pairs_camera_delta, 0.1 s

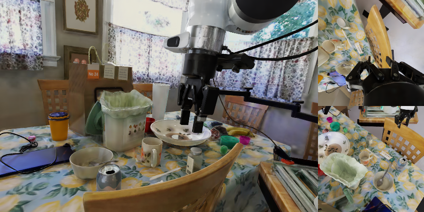R 76 45 448, -13 98 13, 32 17 -93, 62. Camera 408, 8 -97 -22

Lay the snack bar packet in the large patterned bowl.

position x=-44 y=+60 z=+64 rotation rx=+3.4 ry=-8.2 rz=-3.0 grip=-1
